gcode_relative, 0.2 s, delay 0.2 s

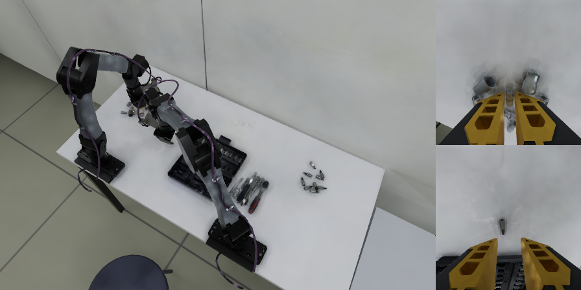R 217 126 59, 12 14 -98, 97 18 15, 31. L 305 352 15, 2 -2 -100, -56 -83 0, 11. Camera -239 -376 1035, 45 27 -85, 51 -86 0

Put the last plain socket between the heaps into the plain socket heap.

T1 G91 G1 X-0.1 Y0.0 Z0.3 A-0.1 B-0.2 C-0.1 S31.1
T2 G91 G1 X0.1 Y-0.1 Z-0.3 A0.0 B-0.1 C0.0 S0.0
